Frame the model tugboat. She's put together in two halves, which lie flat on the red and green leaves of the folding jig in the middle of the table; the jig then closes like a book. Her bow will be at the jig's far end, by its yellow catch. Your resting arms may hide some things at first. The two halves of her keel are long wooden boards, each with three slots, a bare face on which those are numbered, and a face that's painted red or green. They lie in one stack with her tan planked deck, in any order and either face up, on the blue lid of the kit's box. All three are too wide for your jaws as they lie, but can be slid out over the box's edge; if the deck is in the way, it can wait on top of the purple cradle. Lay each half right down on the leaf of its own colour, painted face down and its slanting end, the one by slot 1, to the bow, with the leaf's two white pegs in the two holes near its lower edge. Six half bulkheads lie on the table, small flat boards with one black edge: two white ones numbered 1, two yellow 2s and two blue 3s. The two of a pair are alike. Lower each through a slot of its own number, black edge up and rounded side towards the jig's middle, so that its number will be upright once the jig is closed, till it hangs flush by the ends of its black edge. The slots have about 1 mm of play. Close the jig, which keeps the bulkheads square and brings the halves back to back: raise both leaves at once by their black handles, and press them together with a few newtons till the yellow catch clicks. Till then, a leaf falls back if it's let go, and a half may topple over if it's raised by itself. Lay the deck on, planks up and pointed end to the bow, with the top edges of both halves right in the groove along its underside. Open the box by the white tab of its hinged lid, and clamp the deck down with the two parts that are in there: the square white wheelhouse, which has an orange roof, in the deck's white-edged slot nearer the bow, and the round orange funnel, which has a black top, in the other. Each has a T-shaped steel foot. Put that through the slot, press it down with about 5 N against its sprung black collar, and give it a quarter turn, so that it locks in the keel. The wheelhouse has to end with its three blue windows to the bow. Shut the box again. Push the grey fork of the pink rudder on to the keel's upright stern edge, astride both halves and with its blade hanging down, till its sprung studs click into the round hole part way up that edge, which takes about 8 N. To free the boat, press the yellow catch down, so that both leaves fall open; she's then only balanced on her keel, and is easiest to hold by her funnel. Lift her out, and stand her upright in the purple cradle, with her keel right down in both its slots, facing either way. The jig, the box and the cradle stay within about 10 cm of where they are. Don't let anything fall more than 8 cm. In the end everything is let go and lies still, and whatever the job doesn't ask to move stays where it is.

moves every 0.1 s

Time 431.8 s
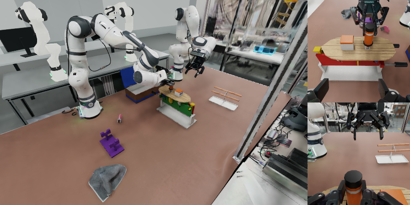C535 R535624495565545562569499428031e400527482 L571619514446566448431500572085e577520648

R503503500
R503503500
R503503500
R503502500
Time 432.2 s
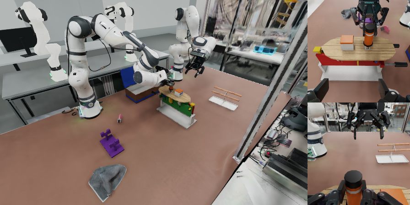C535 R535625495564545562570499428031e401527482 L571619514446566448431500572085e577520648

R503501500
R503499500
R503498500
R503497500
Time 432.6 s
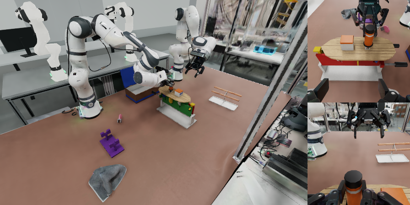C535 R535626495564545562570499428031e401527483 L571619514446566448431500572085e577520648

R503498499
R503499499
hold
hold
